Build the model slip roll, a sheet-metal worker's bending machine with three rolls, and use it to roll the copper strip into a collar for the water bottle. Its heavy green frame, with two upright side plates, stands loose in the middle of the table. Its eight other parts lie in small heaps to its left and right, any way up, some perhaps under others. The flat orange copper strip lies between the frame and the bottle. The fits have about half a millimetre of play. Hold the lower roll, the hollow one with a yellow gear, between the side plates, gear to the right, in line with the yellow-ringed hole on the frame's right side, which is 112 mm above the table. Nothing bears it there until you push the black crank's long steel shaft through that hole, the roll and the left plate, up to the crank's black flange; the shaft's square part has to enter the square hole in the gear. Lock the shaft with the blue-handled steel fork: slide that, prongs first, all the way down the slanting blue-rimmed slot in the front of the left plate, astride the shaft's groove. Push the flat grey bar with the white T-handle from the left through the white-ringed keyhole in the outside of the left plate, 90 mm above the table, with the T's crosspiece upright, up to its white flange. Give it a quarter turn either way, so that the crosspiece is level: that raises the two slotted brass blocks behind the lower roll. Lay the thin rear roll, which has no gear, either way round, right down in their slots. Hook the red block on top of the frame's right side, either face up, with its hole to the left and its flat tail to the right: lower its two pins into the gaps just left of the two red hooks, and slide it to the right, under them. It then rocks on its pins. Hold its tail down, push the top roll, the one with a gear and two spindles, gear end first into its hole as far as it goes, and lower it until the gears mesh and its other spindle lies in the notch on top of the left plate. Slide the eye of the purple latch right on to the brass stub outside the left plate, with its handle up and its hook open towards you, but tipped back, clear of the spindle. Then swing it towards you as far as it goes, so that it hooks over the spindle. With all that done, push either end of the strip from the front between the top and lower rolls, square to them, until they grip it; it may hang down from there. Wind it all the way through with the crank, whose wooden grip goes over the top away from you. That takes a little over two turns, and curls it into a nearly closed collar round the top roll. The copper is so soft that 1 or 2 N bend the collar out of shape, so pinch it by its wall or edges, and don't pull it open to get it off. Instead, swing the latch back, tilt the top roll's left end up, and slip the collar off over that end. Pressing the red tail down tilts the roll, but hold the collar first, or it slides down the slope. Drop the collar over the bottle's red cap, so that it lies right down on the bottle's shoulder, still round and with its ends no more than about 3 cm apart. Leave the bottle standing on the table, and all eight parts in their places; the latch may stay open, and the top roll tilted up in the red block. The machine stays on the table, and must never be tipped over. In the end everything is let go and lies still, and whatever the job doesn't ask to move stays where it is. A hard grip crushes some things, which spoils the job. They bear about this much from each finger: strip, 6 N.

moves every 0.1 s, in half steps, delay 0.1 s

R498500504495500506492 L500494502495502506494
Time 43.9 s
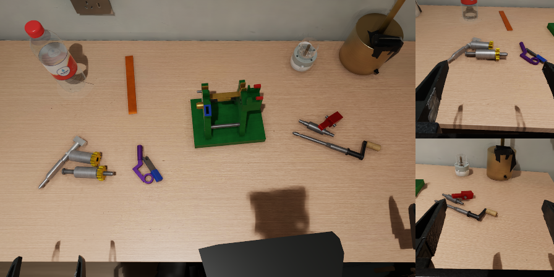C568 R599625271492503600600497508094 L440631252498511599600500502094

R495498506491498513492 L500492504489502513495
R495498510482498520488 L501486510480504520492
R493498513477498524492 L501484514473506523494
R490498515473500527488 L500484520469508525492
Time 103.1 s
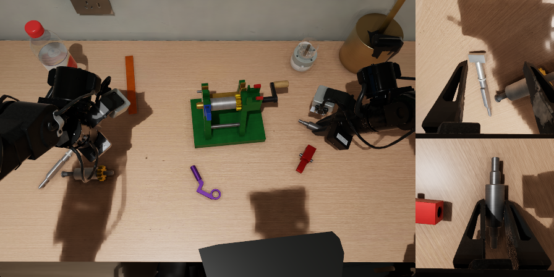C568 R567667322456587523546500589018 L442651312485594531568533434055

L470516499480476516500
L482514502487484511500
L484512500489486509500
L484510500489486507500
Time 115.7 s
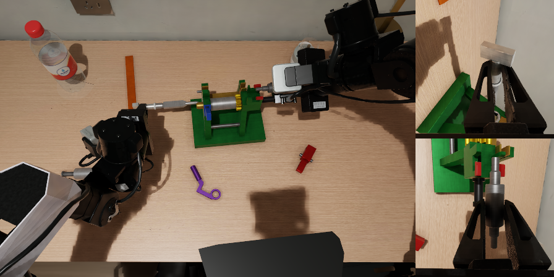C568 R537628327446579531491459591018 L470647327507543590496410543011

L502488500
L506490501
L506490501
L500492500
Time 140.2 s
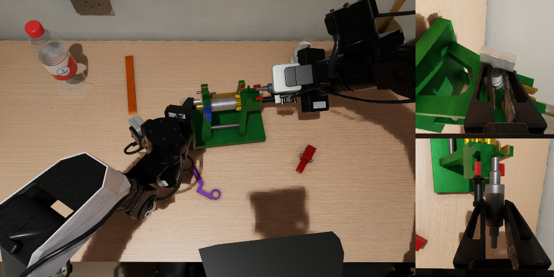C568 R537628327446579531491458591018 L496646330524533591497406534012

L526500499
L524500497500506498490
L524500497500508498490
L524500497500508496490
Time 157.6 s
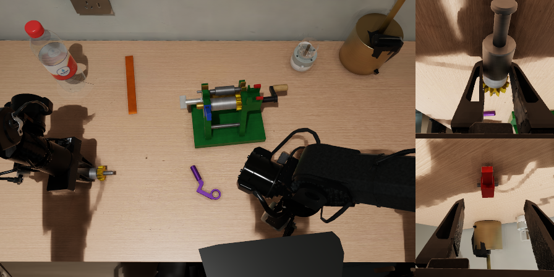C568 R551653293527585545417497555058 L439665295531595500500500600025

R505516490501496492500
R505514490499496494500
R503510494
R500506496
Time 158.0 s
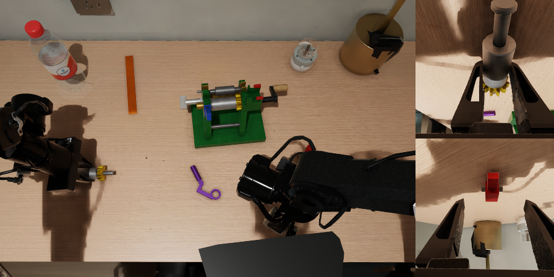C568 R552655292529584546416500554058 L439665295531595500500500600025

R498504498
R498502496
R498502496
R498502498
R500502498
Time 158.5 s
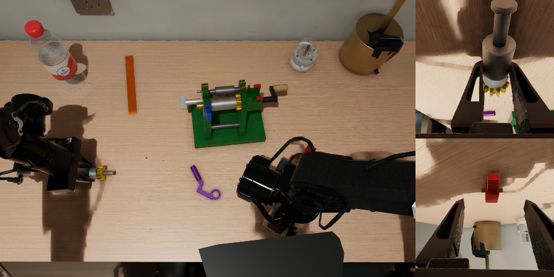C568 R552655292529584546415500553058 L439665295531595500500500600025

hold
hold
hold
R505520509500500500471 L502478500
R512538517502500498471 L502454500
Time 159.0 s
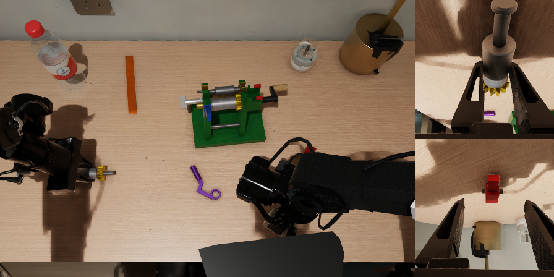C568 R552656292529584546415500552052 L439665295531595499500501600025

R518546522502502498483 L516442516513502505490
R520542522 L531438531527502511490
R516534520 L548430537537504512490
R514528516 L555428536541504512490
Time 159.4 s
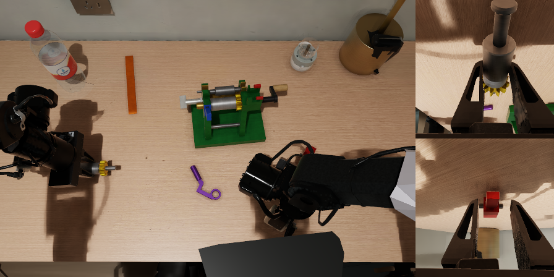C568 R554663295529583547414500551030 L443659297526597504500496600025

R511520511 L545440527535506508490
R507510507 L548442525535506508490
R504504504 L549440531537504512490
R504502502 L544446525531506509490
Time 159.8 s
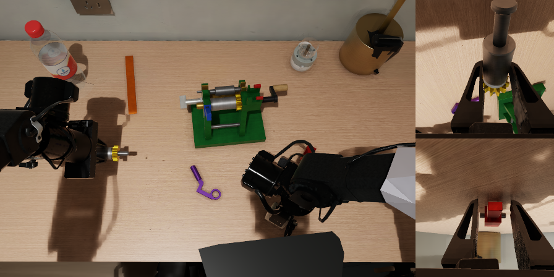C568 R555666296529583547415501552030 L451652303517596523502476597025

R504502502 L547444527533506508490
R504500502 L549442533537504510490
R502500504 L546446525531506507490
R502500502500502502470 L546444525531506507490
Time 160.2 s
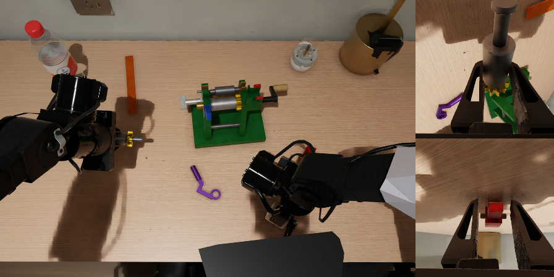C568 R555667297529583547415501552030 L459645309510591540507459591025

R502500502500500500470 L549440531535504510490
R500500502500500500483 L546446525532504505490
R500500500498500500487 L548444525532506505490
R500500500500500500487 L545442529533504510490
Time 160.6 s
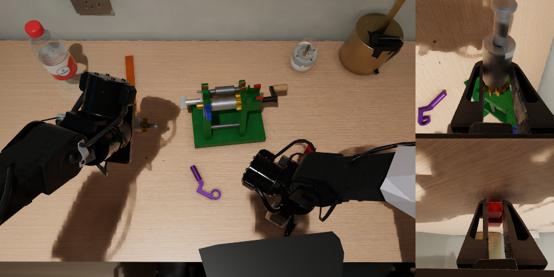C568 R555667297529583547415500552014 L467639314504583555513445582025

R502500500500500500487 L544446525530504505490
L540454520526504505490
L532462520523504507490
L532464520522504504490
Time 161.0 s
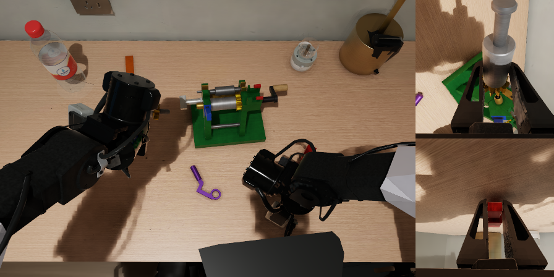C568 R555667297529583547415501552014 L474631319500571570518431570025

L526470517518502504490
L519480512512502503490
L517482512510502501490
L513482511510502501490
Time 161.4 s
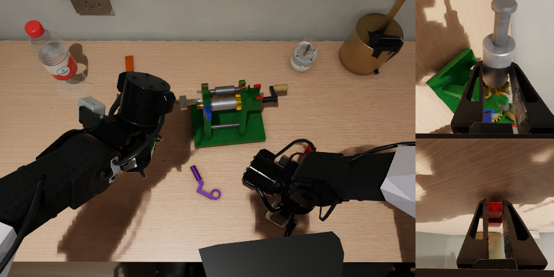C568 R555667297529583547415501552014 L478628321499566575521427565025

L513480511510502501490
L513482509510500503490
L513482511510500503490
L511484509508502501490
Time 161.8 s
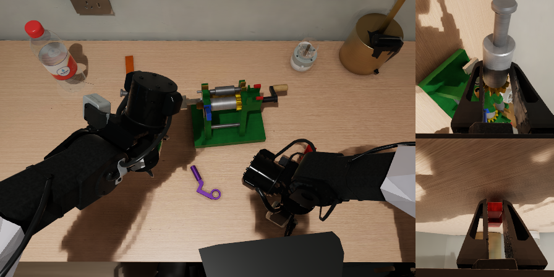C568 R555667297529583547415501552014 L480626322498562578523424561025

L505486507
L502488504
L500488504
L500488504
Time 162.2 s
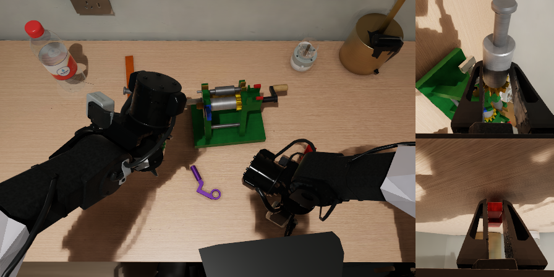C568 R555667297529583547415501552014 L481625323498561579524423559025

L500488504
L500492502
L500494502
L500494500
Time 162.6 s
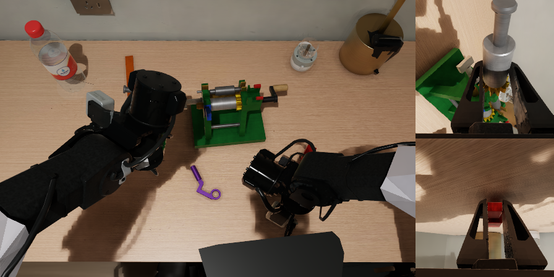C568 R555667297529583547415501552014 L481625323498560580524423559025

L500496500
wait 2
R500480500
R498460500
R492452499500500504490
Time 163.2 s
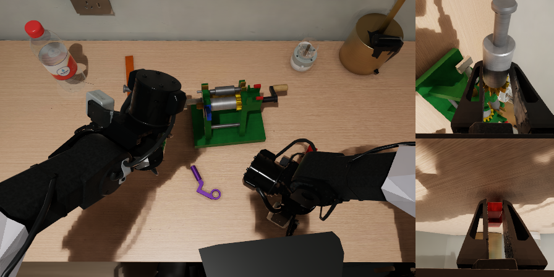C568 R556666296530584546415503552014 L481624323498560580523422559025

R486452499499498506490
R479456490491500511490
R474456481484504516490
R473458485486506517490
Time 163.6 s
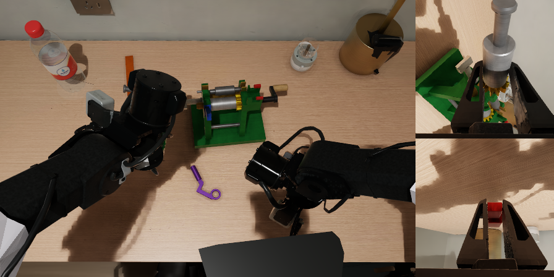C568 R554658295527588540415503552014 L481624323498560580523422559025

R477464490490504515490
R484478496495500510490
R492488499
R496494502
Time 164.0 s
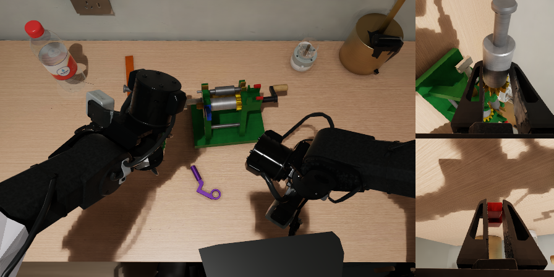C568 R551653293521592533416500554014 L481624323498560580523422559025

R496496500
R496496500
R498496500
R498496500
R498496500
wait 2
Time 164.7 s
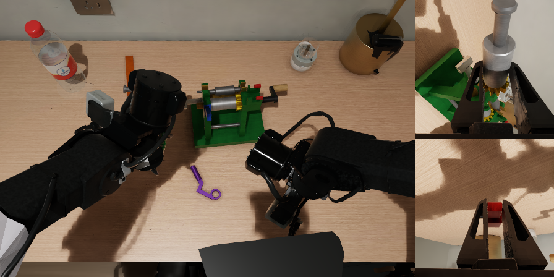C568 R551653293520592533416499554014 L481624323498560580523422559025

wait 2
R500500502505522507490
R500500502510544515490
R500500500515572526490
R500502500520592534490
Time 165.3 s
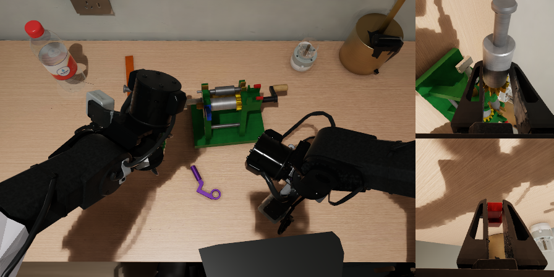C568 R551652293521592534432489572014 L481624323498560580523422559025

R500502500522598537490
R500502500522600537490
R500502500520598536490
R500502500520598536490
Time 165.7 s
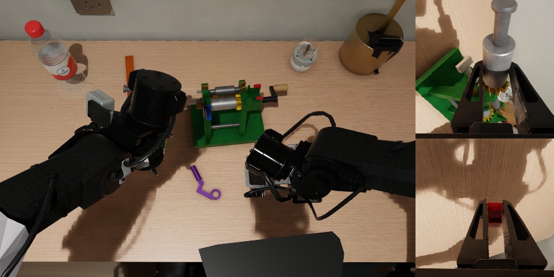C568 R551652293520592534502465594014 L481624323498560580523422559025

R500502500520600536490
R500502500520600536490
R500502498520600536490
R502504498520600536490
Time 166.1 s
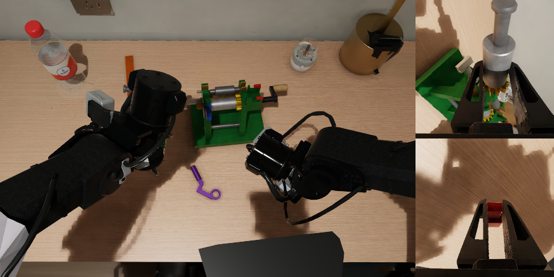C568 R551652293521592534573462558014 L481624323498560580523422559025

R502504498520598534490
R500502500520598536490
R500502500520600536490
R500502498520600536490
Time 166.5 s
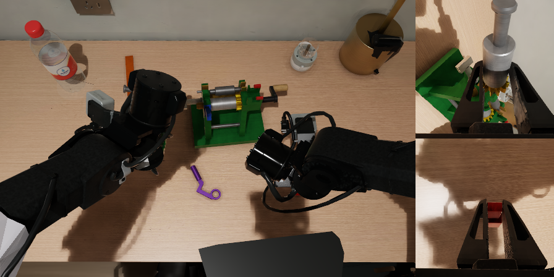C568 R551652293521592534598483486014 L481624323498560580523422559025

R500504498520600536490
R500504498520600536490
R500502498520598536490
R500502498520598534490
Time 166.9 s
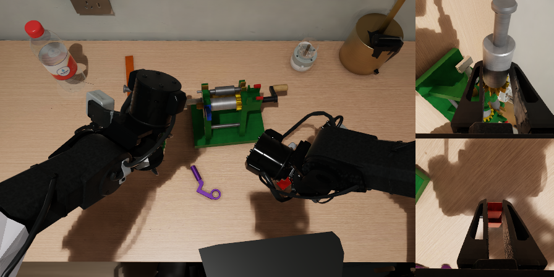C568 R551652293521592533561515422014 L481624323498560580523422559025

R500502498517578528490
R500504498512556519490
R492492495498530516490
R485482490489508513490
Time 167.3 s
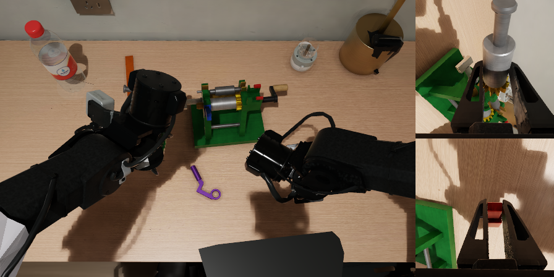C568 R551652292520592533512531406014 L481624323498560580523422559025

R473464489482502520490
R467452488477504528490
R464446498477504532490
R463444506478502534490
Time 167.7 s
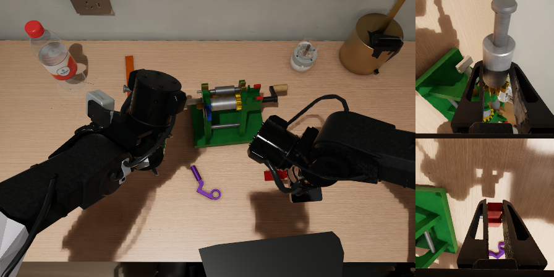C568 R545646289507598519506518402014 L481624323498560580523422559025

R464448516480502536490
R465452522482502536490
R470458533484502537490
R472464539486502537490
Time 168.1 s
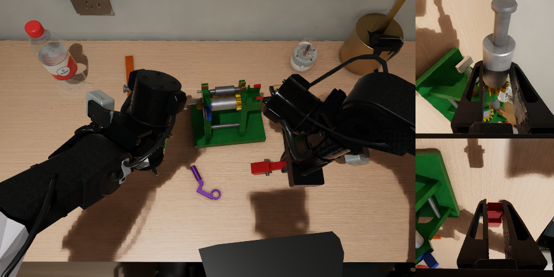C568 R538636291483598504504505400014 L481624323498560580523422559025

R476470552488502539490
R478474560490500539490
R482480573492502539490
R486484579494500540490
